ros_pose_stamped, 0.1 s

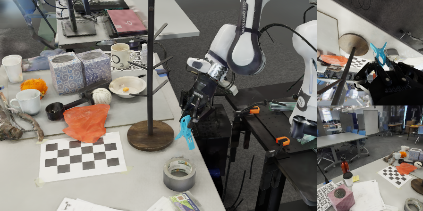R 445 -45 122, 51 20 -84, -42 91 -3, 33. Camera 810 973 898, -21 -81 -55, -97 26 0
pose: {position: {x: 0.4450, y: -0.0452, z: 0.1220}, orientation: {x: -0.210, y: 0.936, z: 0.045, w: 0.280}}
gripper: {position: 0.0328}

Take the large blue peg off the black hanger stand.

pose: {position: {x: 0.4587, y: -0.0315, z: 0.1132}, orientation: {x: -0.205, y: 0.935, z: 0.051, w: 0.285}}
gripper: {position: 0.0000}
